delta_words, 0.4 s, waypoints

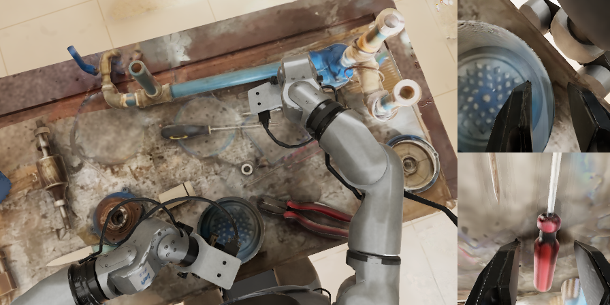R 140 748 246, 18 98 2, -15 1 99, 43. L -12 716 -59, 54 80 -26, -40 -2 -92, 29. Camera 761, 0 98 20, 100 0 0

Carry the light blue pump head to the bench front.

R left 1 up 32 tipaway 1 cw 1 tipleft 1 open 1 L left 3 up 33 away 15 tipaway 1 open 1
